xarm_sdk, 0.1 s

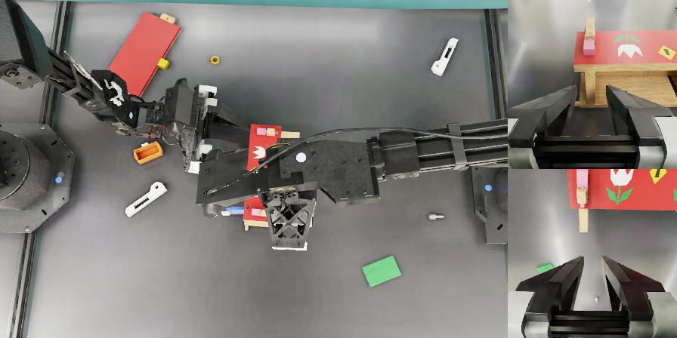R -51 -38 131, 0 -14 -99, 100 -2 0, 17. L 83 51 42, -4 -97 -26, -100 4 0, 29. Camera -173 14 812, 25 2 -97, 3 -100 -1
right.set_servo_cartesian([-51.1, -37.8, 130.7, 179.9, 8.1, 88.7])
right.set_gripper_position(239)
left.set_servo_cartesian([82.7, 51.1, 42.1, -179.5, -75.1, -92.9])
left.set_gripper_position(403)

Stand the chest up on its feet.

right.set_servo_cartesian([-51.1, -37.8, 130.7, 179.9, 8.1, 88.6])
right.set_gripper_position(253)
left.set_servo_cartesian([83.6, 44.3, 41.1, -179.7, -74.9, -92.5])
left.set_gripper_position(388)
